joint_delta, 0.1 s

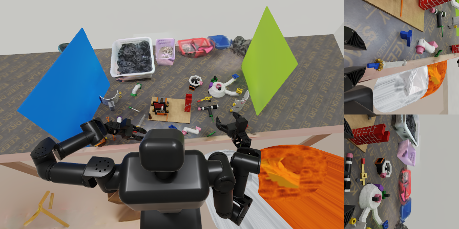R joints 24 -8 -48 -161 -26 61 38, 368 -336 217, 93 25 -26, 26 -97 1, 94. L joints -75 82 -102 -122 42 2 -40, 318 137 59, 0 -81 -59, -100 2 -3, 27. Camera -167 -34 1178, 49 0 -87, -3 -100 -1

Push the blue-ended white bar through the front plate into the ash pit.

L515500490507508474509501
